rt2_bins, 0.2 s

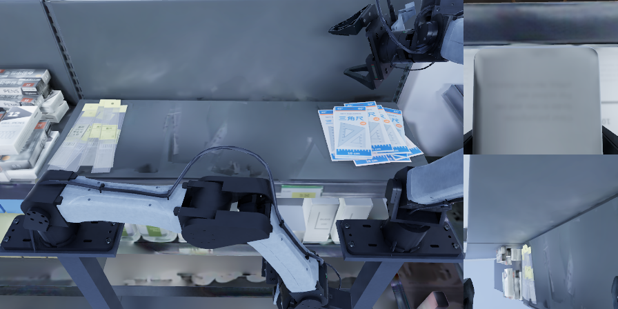R 300 -226 235, 63 66 -40, -7 -47 -88, 98. L 87 -131 -176, 89 0 -46, 0 100 0, 71. Camera -353 -9 581, 71 1 -70, 2 -100 0

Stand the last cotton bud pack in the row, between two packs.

0 128 128 128 128 128 128 0 128 127 128 128 128 128 119
